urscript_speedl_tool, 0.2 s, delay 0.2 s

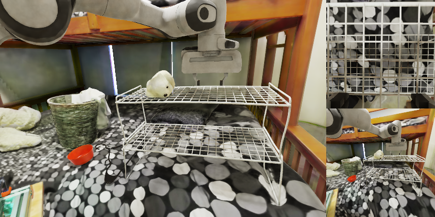R 165 103 626, 1 100 0, 96 -1 -28, 70. Camera 491, -1 30 95, 100 4 0

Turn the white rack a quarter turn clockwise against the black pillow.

speedl(in_tool([-0.001, 0.001, 0.003, 0.00, 0.00, 0.00]), a=5)
rq_move(16)
